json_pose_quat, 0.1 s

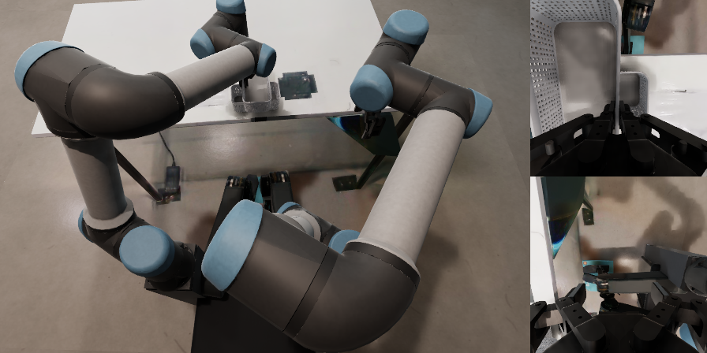R 337 -295 238, 1 0 -100, -99 -11 -1, 85. L 602 50 112, 0 -5 -100, -9 99 -5, 5. Camera -164 -50 888, 46 2 -89, 2 -100 -1
{"right": {"position": [0.337, -0.295, 0.238], "rotation": [0.003, -0.745, 0.667, -0.002], "gripper": 0.085}, "left": {"position": [0.602, 0.050, 0.112], "rotation": [0.000, -0.045, 0.999, -0.025], "gripper": 0.005}}

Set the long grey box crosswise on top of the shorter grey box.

{"left": {"position": [0.602, 0.050, 0.108], "rotation": [0.001, -0.045, 0.999, -0.025], "gripper": 0.000}}
